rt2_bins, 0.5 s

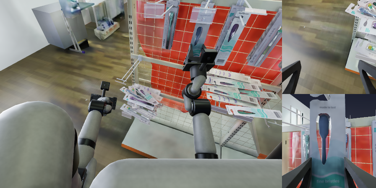R 580 -158 1036, 87 -4 49, -5 -100 0, 46. L 598 272 695, 75 12 -66, -3 -98 -21, 89. Base. Camera 62 60 1305, 69 0 -72, 1 -100 0

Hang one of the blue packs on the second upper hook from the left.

0 148 117 127 132 127 121 138 128 128 128 128 128 128 2 128 128 128
